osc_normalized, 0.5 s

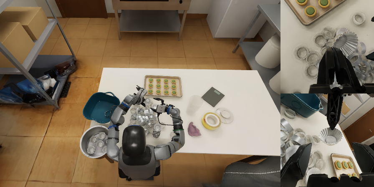R 357 -118 163, 52 83 -20, 69 -27 67, 70. L 392 -53 164, 46 -45 -77, -67 -74 3, 2. Camera -193 -20 1123, 56 -1 -83, -3 -100 -1

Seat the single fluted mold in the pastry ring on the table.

[0.058, 0.085, -0.022, 0.015, -0.006, 0.016, -0.72, -0.002, -0.005, 0.003, -0.004, -0.001, -0.004, 1.00]
